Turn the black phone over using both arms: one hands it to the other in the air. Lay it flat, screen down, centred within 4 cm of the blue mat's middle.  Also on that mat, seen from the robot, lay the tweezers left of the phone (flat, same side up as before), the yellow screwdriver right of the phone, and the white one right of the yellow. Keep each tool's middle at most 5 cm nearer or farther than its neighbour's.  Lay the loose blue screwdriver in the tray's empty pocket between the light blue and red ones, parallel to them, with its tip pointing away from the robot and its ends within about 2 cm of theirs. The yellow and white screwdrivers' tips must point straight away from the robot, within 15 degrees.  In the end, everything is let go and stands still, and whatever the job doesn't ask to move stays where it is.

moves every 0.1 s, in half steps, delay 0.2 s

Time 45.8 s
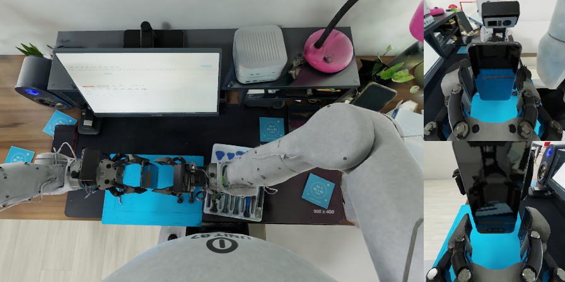C576 R457659261400500501501500600071e556587269 L459646259600500498498500400064e380572236

R500500500500502500460
R500500500500500500460
hold
hold
hold
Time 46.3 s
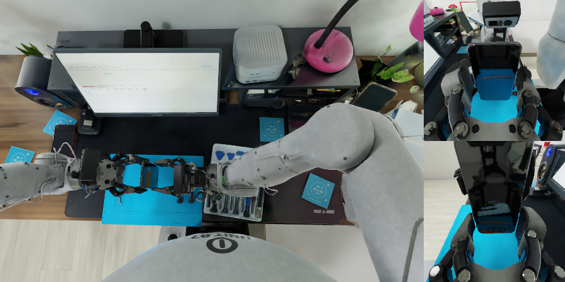C576 R457659261400500502502500600066e556588269 L459646259600500498498500400064e380572236

hold
L500500500498500501527
L500500500498500501527
L500500500501500502522
L500502500501500502505
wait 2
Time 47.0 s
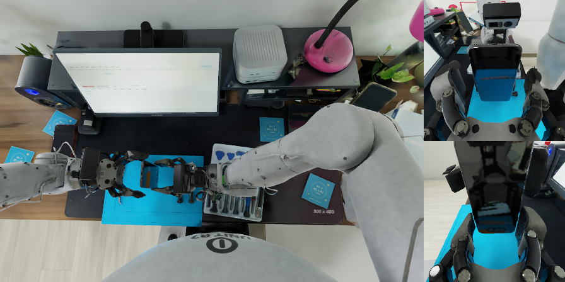C576 R457659261400500502502500600066e556588269 L459646260600500498498500400089e380572236

hold
L470500499500500508500
L439496500500500515500
L424494505501498516500
L452494507502498512500
R502510499502506485490 L454494506502498518500e476480438
R504518499502510472490 L440492504501500529500e472478410
